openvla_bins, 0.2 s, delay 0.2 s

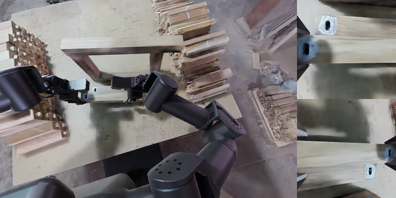R -118 -18 678, -55 23 80, -4 -97 25, 61. L -334 -9 667, 20 24 95, 5 97 -26, 45. Camera 725, 1 -25 -97

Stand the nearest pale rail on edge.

128 128 128 128 127 128 49 129 127 124 128 125 128 0
